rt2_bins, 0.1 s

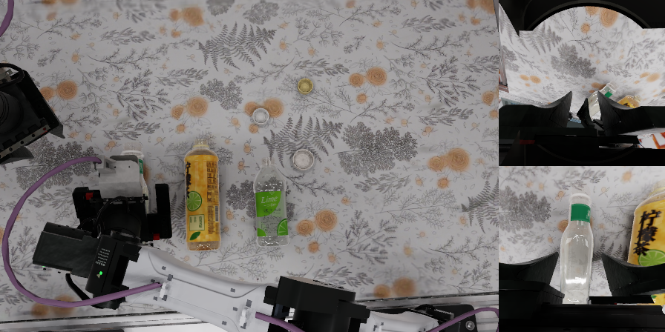R 242 185 38, 66 8 -75, -1 -99 -11, 93. L 353 307 126, 17 10 -98, 50 -87 0, 56. Camera 166 -17 777, 18 -2 -98, -7 -100 1

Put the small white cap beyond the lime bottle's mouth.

0 128 128 129 128 128 128 0 128 128 128 128 128 128 106
